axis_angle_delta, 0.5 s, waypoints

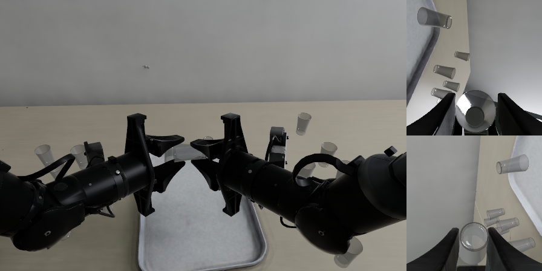R 350 -12 149, 70 68 -22, -28 -2 -96, 26. L 353 32 149, 72 -65 -22, 29 -1 96, 38. Camera 6 -21 462, 78 1 -63, 0 -100 -2

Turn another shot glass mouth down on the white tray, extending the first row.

right position: 3.2 -3.9 0.4; rotation: -0.86 -0.43 0.25 17.8; gripper: 2.2
left position: -0.5 6.6 0.4; rotation: 0.92 -0.31 -0.26 17.8; gripper: 4.5
